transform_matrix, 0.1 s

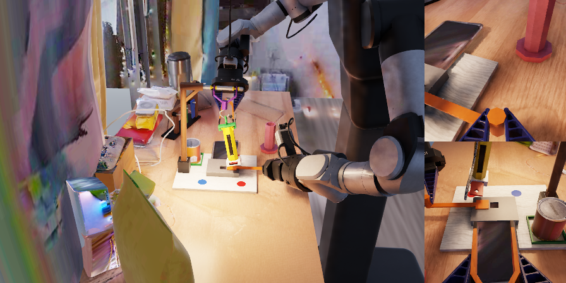R 347 -170 128, 0 93 -38, 100 0 0, 40. L 209 12 42, 37 -85 -37, -92 -39 0, 15. Camera 296 1116 759, 7 -86 -51, -100 -7 0
right matrix: -0.004 1.000 -0.001 0.347 0.376 0.002 0.927 -0.170 0.927 0.003 -0.376 0.128; gripper: 0.040
left matrix: 0.144 -0.919 0.367 0.209 -0.344 -0.394 -0.852 0.012 0.928 -0.003 -0.373 0.042; gripper: 0.015

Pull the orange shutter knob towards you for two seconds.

right matrix: -0.004 1.000 0.001 0.347 0.375 0.001 0.927 -0.170 0.927 0.004 -0.375 0.128; gripper: 0.038
left matrix: 0.146 -0.919 0.365 0.215 -0.346 -0.393 -0.852 0.012 0.927 -0.002 -0.375 0.041; gripper: 0.000
